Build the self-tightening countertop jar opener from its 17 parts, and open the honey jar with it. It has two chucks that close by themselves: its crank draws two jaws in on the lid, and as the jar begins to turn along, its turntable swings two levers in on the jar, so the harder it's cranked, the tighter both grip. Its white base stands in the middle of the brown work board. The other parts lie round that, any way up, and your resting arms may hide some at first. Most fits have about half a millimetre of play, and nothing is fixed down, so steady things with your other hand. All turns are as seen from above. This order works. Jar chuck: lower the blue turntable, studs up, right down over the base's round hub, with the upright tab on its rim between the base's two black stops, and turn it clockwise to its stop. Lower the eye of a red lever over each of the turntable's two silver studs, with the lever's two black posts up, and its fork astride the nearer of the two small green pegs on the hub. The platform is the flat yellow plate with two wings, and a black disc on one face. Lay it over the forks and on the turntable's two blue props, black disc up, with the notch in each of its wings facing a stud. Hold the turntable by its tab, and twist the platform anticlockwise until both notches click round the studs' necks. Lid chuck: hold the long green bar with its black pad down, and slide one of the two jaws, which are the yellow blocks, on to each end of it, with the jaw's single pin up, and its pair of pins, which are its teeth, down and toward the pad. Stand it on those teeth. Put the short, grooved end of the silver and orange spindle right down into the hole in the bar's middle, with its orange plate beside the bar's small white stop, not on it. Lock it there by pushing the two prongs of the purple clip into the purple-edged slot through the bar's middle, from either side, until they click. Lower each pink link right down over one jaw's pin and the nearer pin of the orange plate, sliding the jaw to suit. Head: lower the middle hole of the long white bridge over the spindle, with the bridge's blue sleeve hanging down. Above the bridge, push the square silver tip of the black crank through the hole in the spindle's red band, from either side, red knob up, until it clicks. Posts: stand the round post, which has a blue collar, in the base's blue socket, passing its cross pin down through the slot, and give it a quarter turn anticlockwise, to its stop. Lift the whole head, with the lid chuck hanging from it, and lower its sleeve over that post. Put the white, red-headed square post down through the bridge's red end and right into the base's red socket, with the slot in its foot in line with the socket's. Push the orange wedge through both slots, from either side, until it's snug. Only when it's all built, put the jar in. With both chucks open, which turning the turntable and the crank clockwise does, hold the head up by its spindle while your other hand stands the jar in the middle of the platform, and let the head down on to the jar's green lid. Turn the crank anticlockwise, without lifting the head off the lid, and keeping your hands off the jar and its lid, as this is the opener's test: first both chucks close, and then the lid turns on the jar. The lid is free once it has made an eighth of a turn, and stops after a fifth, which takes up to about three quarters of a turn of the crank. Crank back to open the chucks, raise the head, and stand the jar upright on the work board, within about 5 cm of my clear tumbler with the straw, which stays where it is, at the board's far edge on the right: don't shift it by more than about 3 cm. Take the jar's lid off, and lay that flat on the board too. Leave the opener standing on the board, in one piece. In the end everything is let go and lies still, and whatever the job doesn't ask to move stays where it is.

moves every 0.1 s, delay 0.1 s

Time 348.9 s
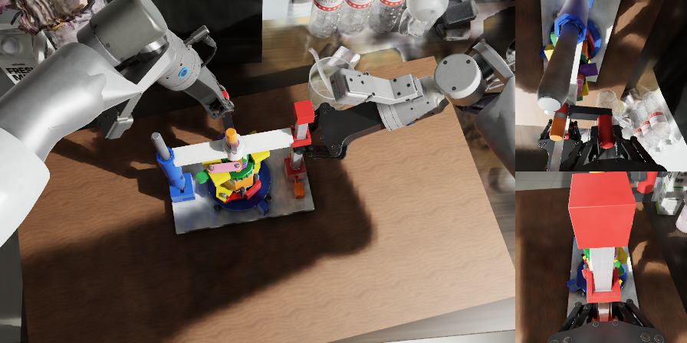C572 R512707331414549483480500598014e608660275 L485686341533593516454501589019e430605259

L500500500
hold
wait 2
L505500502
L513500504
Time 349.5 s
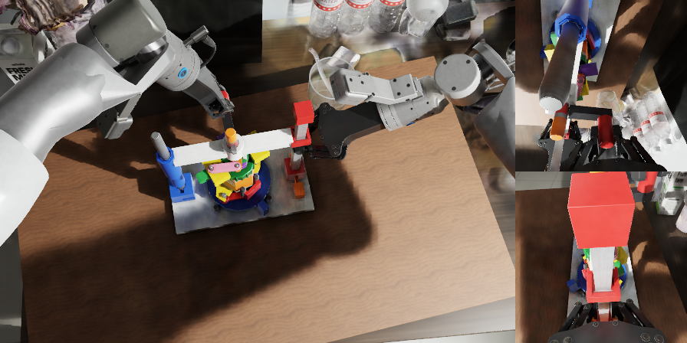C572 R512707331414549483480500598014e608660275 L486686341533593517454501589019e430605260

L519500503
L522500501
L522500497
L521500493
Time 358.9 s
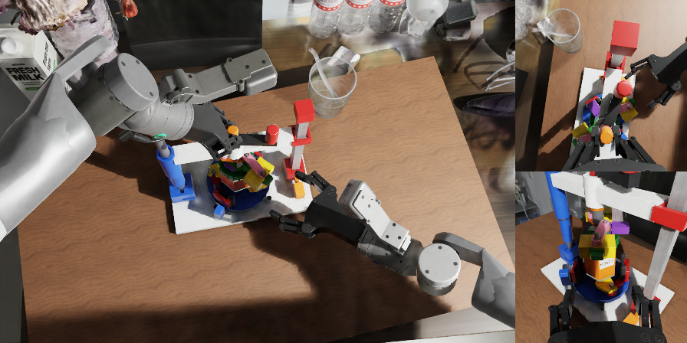C572 R509719315418526551553500585071e625665246 L490687327545587519540499408016e418604252

L501477502
L501475502
L501475502
L501479503
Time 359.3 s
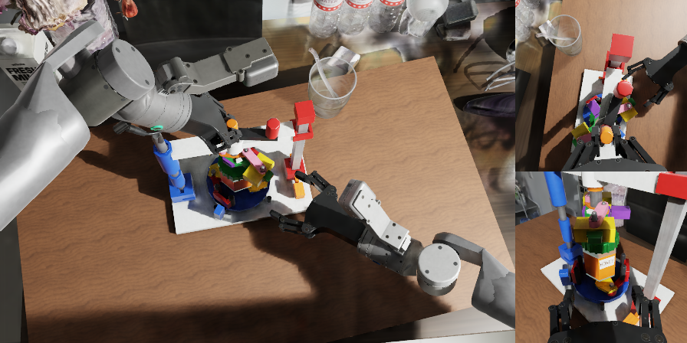C572 R509719315418526551553500585071e625665246 L490681327545587519540499408016e418601250

L501483503
L501490502
L501493502e497503499
L501495502e497503500
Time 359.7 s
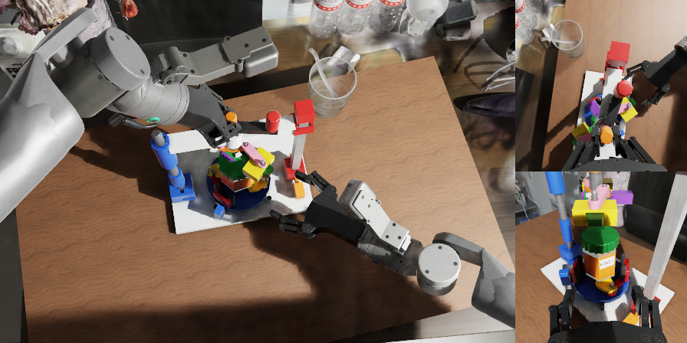C572 R509719315418526551553500585071e625665246 L490676327545587519540500408016e418599250

L501496502
L500496501
L500496501
L500497501
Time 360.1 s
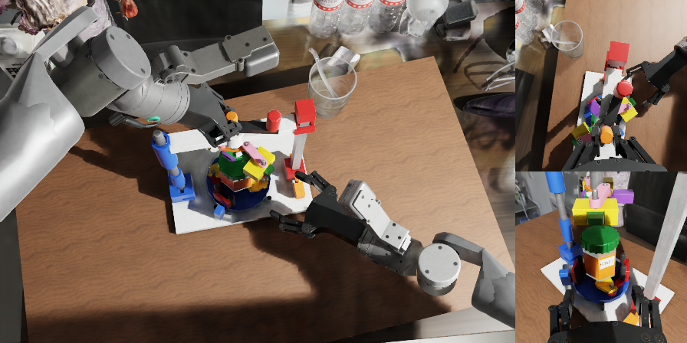C572 R509719315418526551553500585071e625665246 L490676328545587519540499409016e418600250

L501498501
hold
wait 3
R497502503500503500500
R493503505500505500500
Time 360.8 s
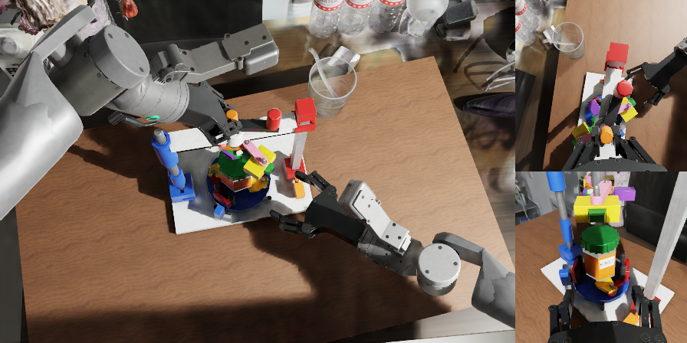C572 R509719315419526552554500584071e625666246 L490675328546587520540500408016e418600250

R483506507500506501500
R478507511500506501500
R479505512500505501500
R482502512500505500500
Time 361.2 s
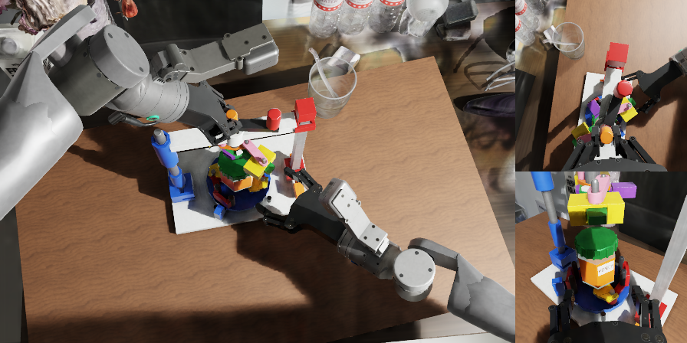C572 R503722319423526559561500579071e620673246 L490675328546587520540500409016e418600250

R485501511
R485498509
R492498506
R497499502
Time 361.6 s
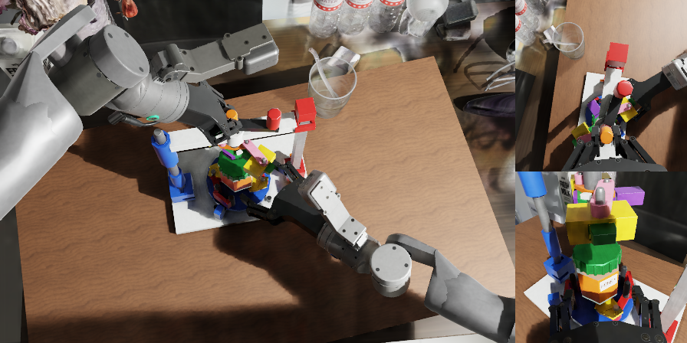C572 R497722322425526561564501577071e615677248 L490675328546587520540500409016e418600250

hold
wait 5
R493499505
R488499508
R488499507
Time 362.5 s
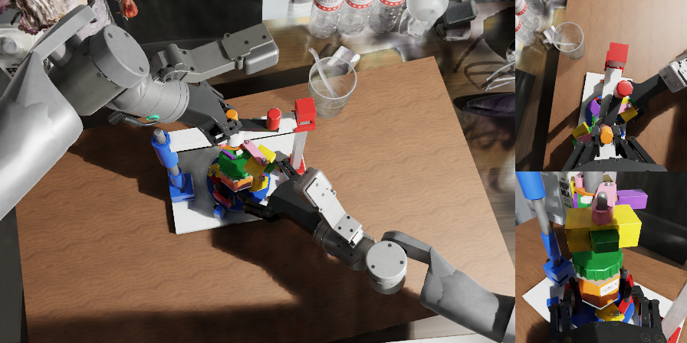C572 R495722323425526561564500577071e613678248 L490675328546587520540500409016e418600250

R491500506
R493500506
R494500505
R494500504500501500500
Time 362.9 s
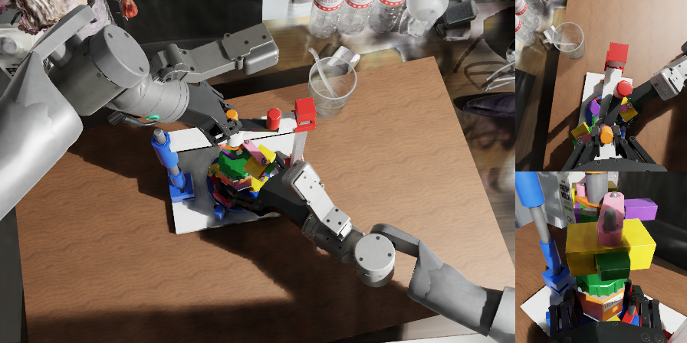C572 R491722326425526561564500577071e610680250 L490675328546587520540500409016e418600250

R495501502
R496501502
R496501504
R496500504
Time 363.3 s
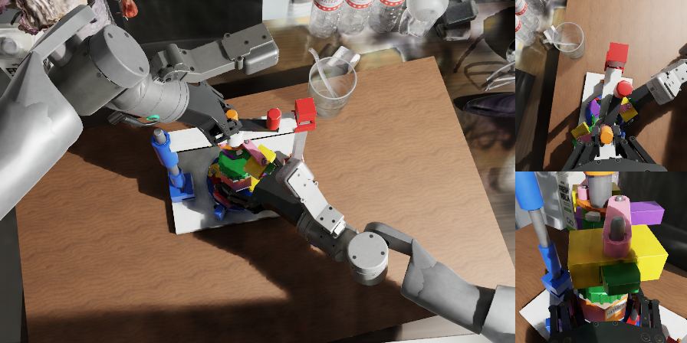C572 R489722327426525562564500577071e608682251 L490675328546587520540500409016e418600250

R497500502500500500470
R499500500500500500470
R500500500500500500479
R500500500500500500488
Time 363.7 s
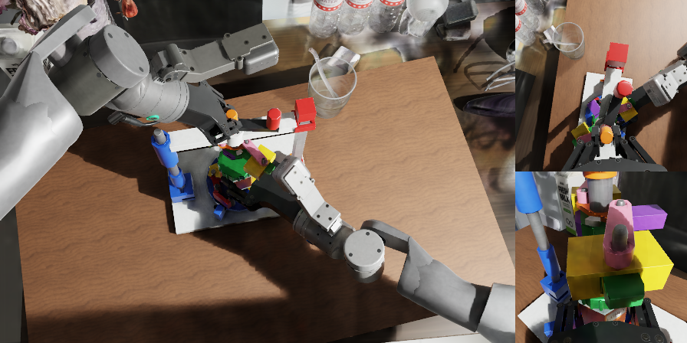C572 R488722328426525562564500577054e607682251 L490675328546587520540500409016e418600250

R500500500500500500488
R500500500500500500488
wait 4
R500497500
R500493500
R500487500
R501480502
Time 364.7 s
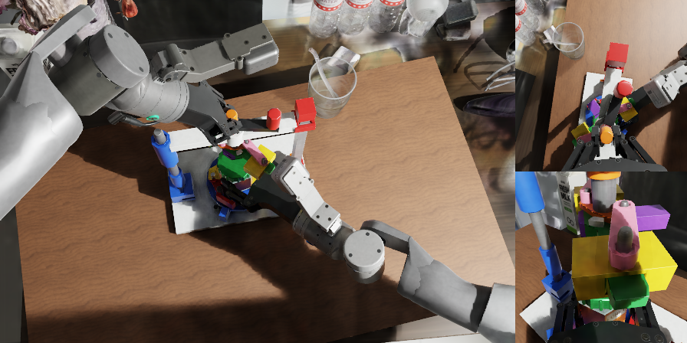C572 R488721327426526562564500577054e607682251 L490675328546587520540500409016e418600250

R501480502
R502483501
R508489495
R514492490
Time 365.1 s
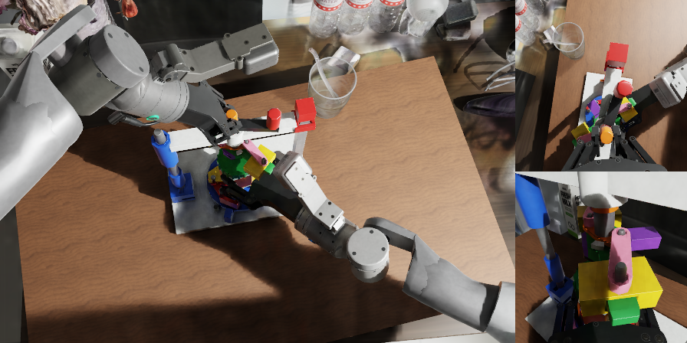C572 R489716326426526562564500577054e610680251 L490675328546587520540500409016e418600250

R523497480
R529497474
R536499468
R540498464
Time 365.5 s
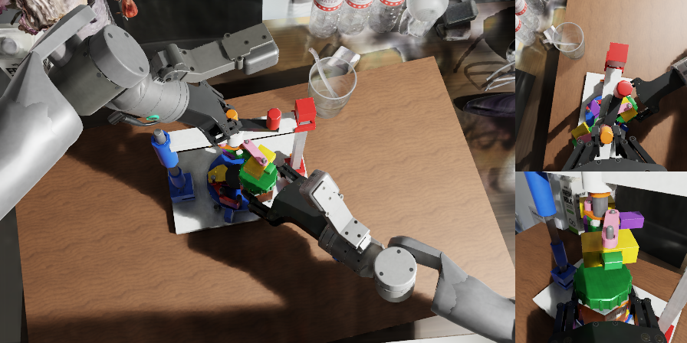C572 R497715320426526562564500577054e617675247 L490675328546587520540500409016e418600250

R542502472500506500490e526474474
R542504482500512500490e518481475
R544511505499518500490 L500505500
R546516525499523500490 L500509500
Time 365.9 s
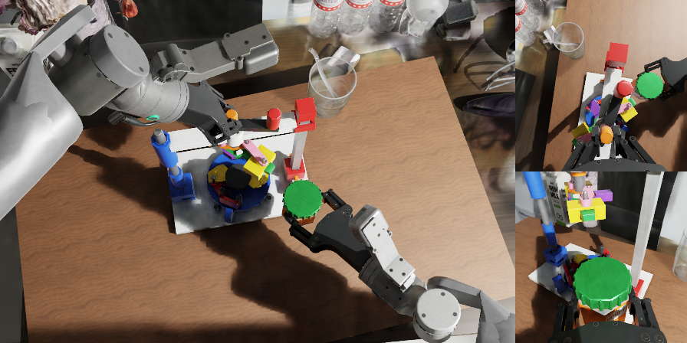C572 R517717311434525571573500568054e627666238 L490675328546587520540500409016e417600250

R542516541500524501490 L500517499
R534516545501522501490 L500523499
R526513553501521500490e474534498 L499526498
R520511557501519501490e467536503 L499526498
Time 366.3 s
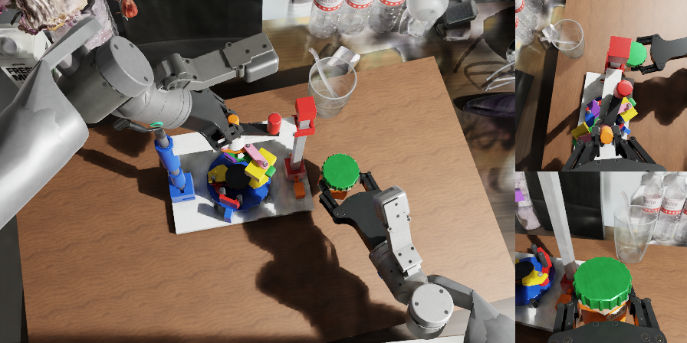C572 R533725327461526588591500541054e623672236 L490681328546587520540500408016e417603251

R510506552502514502490 L499521499
R503504546501509500490 L499517499
R499506528501505500490 L499512499e497510502
R500509512 L499510499e497509502
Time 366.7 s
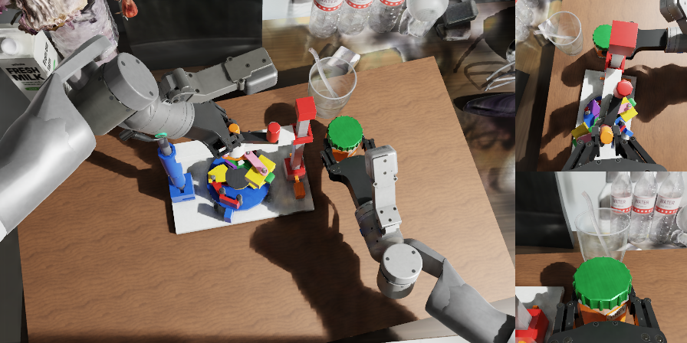C572 R535730345476526594597500525054e612683238 L490688328546587520540500408016e417606252

R500508503 L500505499
L499503499
R499496502 L499503499
R499496501 L499503499
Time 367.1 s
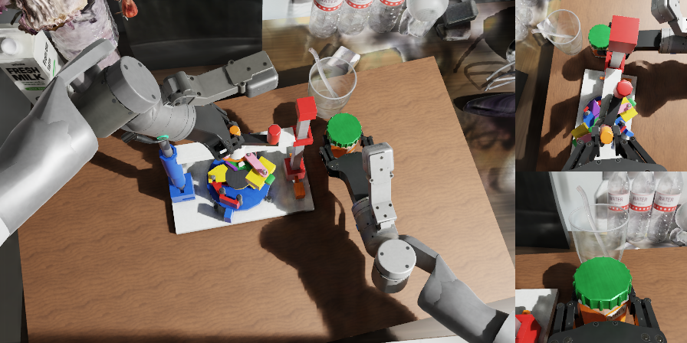C572 R535733347478526594597500523054e609685239 L490690328546587520540500408016e416608253

R499496501 L499503499
R499497501 L499502499
R500497501 L499502499
L499501499
hold
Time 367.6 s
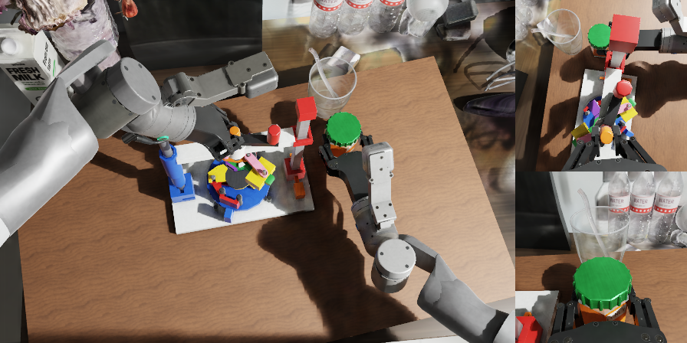C572 R535732347477525594597500523054e609685239 L490690328546587520540500408016e416608253

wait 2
R501501501
R500503501
R500505500
R499505499
R498506499
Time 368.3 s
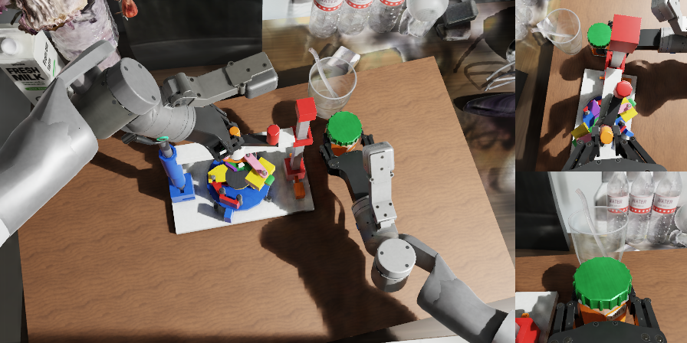C572 R536732348478525594597500523054e609685239 L490690328546587520540500408016e416608253

R498506499
R498504499
R498504498
R498504498
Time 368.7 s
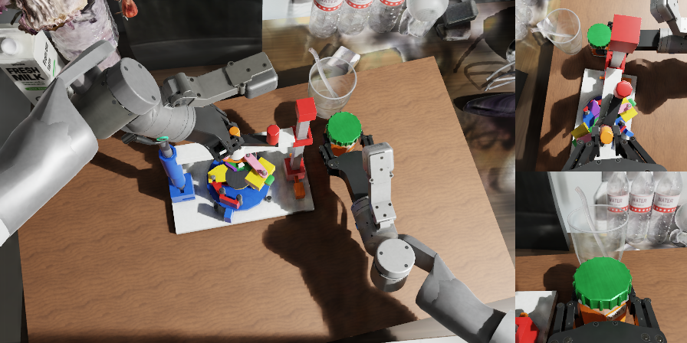C572 R535733348478524594597500523054e608685239 L490690328546587520540500408016e416608253

R499504498
R499504498
R499504498
R499503498
R500500500
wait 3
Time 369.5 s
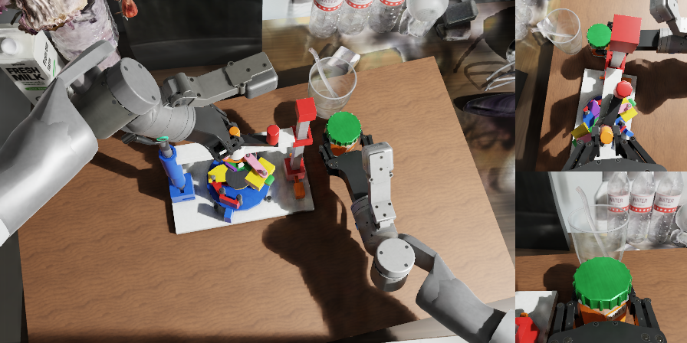C572 R535733348478525594597500523054e608685239 L490690328546587520540500408016e416608253

hold
R500500500501500500519 L500500500500500500518
R500500500501500500519 L500500500500500500518
R500500500500501500515 L500500500500500500514
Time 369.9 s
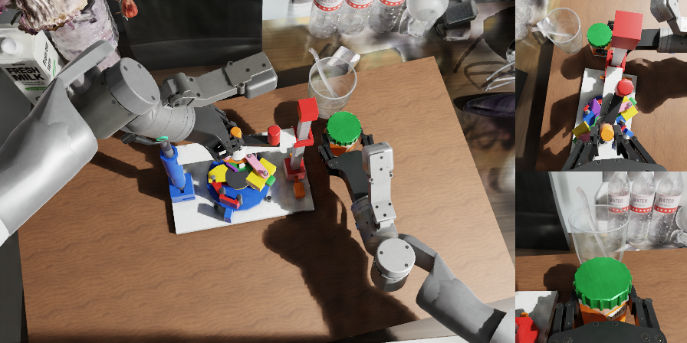C572 R535733348477524594597500523063e608685239 L490690328546587520540500409025e416608252

hold
hold
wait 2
R502498492 L497493499
R504496484 L494487497
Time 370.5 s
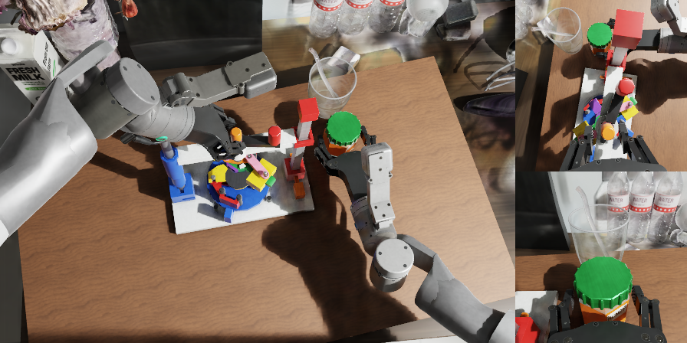C572 R535733347478524594597500523071e609685238 L490690328546587520540500409033e416607252

R506494472499499499500 L488475496501499499500
R507491465497498498500 L485466494
R505488476486492493500 L474458491502496497500
R503484490476488489500 L465456486503493496500
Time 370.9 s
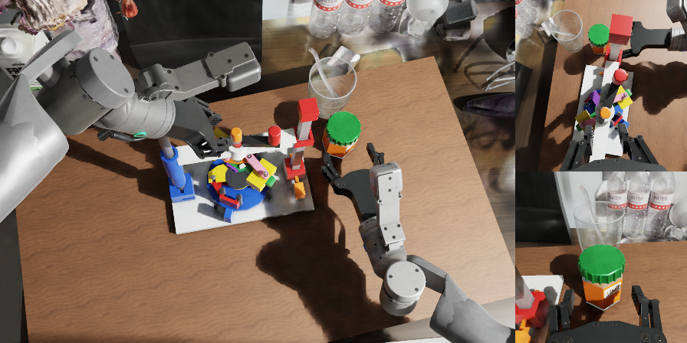C572 R538731337476531592597498525071e615680236 L484679325546586521542500409033e411604246

R503469507477487488500e523468522 L453468481503493496500e459505455
R500466513477486488500e509479529 L448480477503494496500e459514452
R500466518477487488500 L446495476502493495500
R500465522478487487500 L445503475502494496500
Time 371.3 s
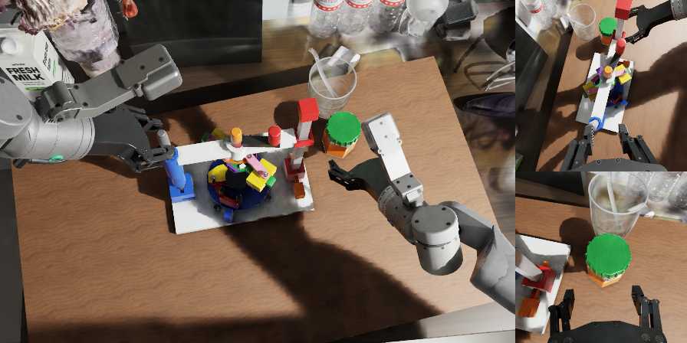C572 R538725335471569566589494545071e622669245 L465668317548583530551501414033e397605227

R500469525478487488500 L446514475501495496500
R499472525478488489500 L447520477501494496500
R498482521481490490500e491418572 L451529478501494496500e484534455
R508490520483491487500e486404564 L454534479502494496500e488535458
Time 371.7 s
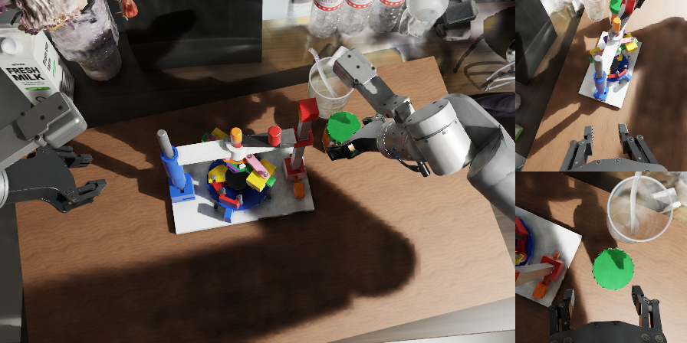C572 R535717340473590534578500563071e614661267 L442675307549580536557501418033e388615207

R511498519488495490500e483431544 L462544481501494496500
R512503519494498493500e484458527 L467550483501494496500
R508501514500500496500 L478549487500495496500
R502502503 L486544492500495497500
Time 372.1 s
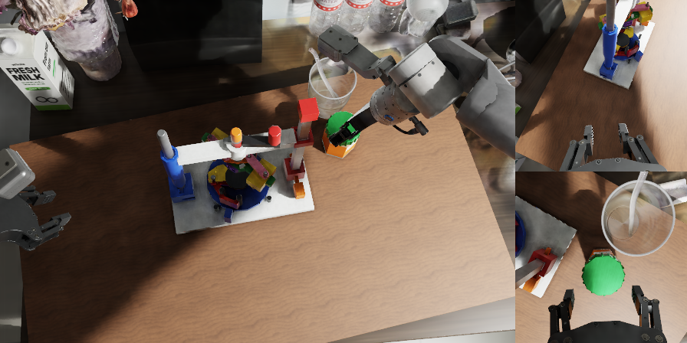C572 R537718345481596519573501568071e609640282 L428692300550576542563501423033e386625194

L494533496500497498500
Re499485503 L497525496
Re499485503 L499513498
R503498502 L500505499
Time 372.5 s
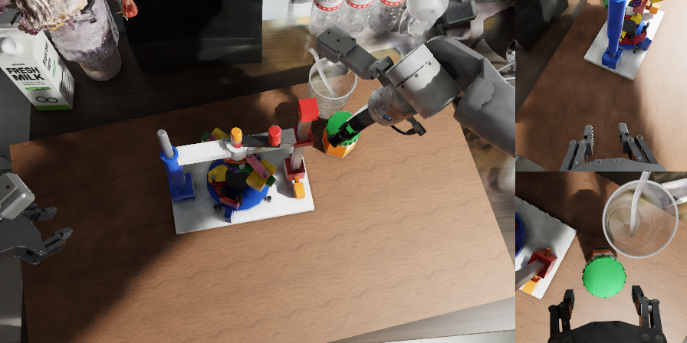C572 R537718345481596519573501568071e609637283 L425703298550574544566500425033e386627193

hold
hold
hold
hold
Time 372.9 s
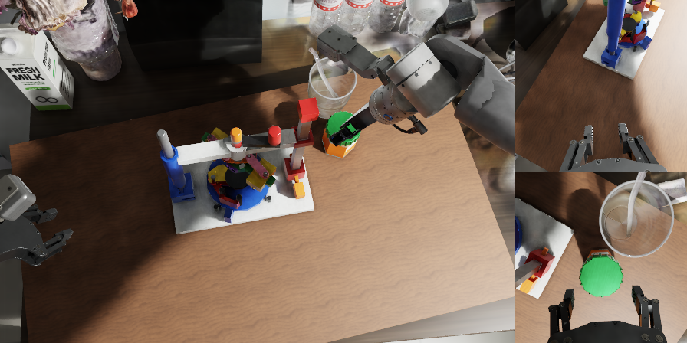C572 R537718345482596519573500568071e609636283 L425704298550574544566500425033e386627193

hold
hold
hold
R498507501
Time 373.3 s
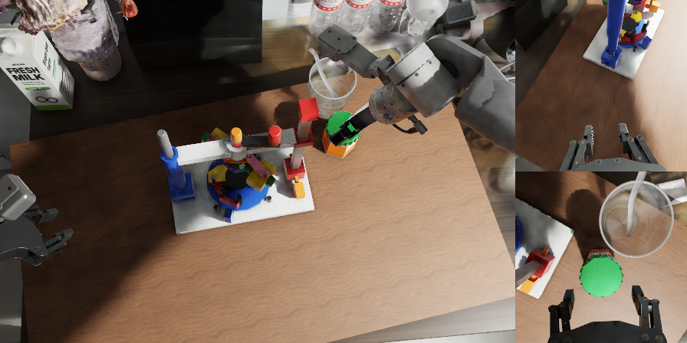C572 R537718345482596519573500568071e608636283 L425704298550574544566500425033e386627193

R497512502
R497513501
R498511501e492492506
R498510501e492489507
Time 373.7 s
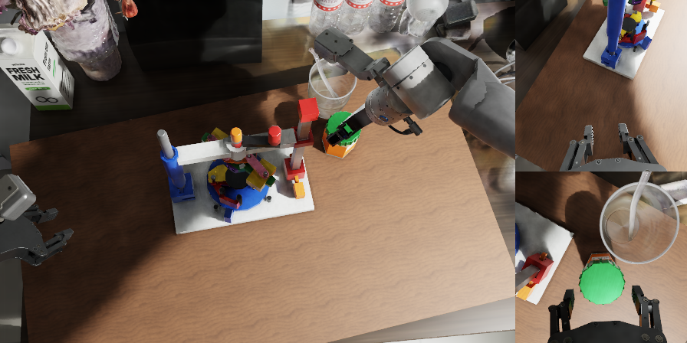C572 R536722346481596519573501568071e607636284 L425704298550574544566500425033e386627193

R500507503
R499506502
R499504501
R500506500e495493504
